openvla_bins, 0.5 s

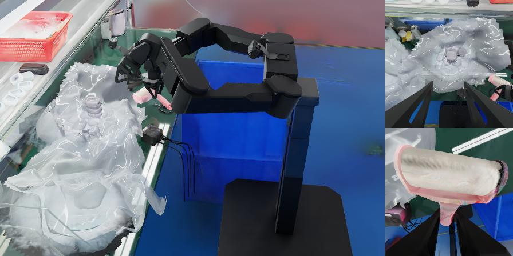R -162 -149 1995, 5 84 54, 47 -50 73, 30. L -261 -188 1598, -64 58 51, 12 -57 81, 61. Camera 1107, 0 -83 -56

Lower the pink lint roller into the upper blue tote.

127 128 128 128 129 129 50 128 128 128 128 128 128 158
